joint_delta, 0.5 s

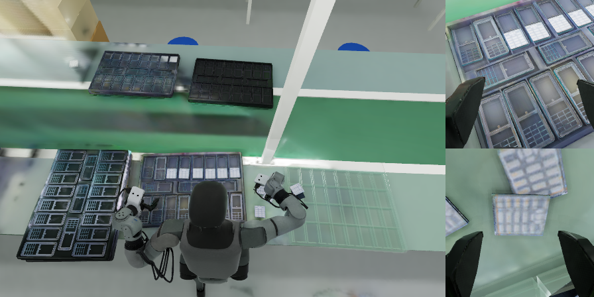R joints -52 -68 45 -11 1 66 73, 248 -252 45, 0 -2 -100, 86 -51 1, 62. L joints 15 40 77 -51 -14 77 -85, 154 283 168, 76 -29 -59, -35 -94 0, 82. Camera -168 -34 1167, 50 2 -87, 7 -100 2

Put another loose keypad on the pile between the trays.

R547517461529518457464501
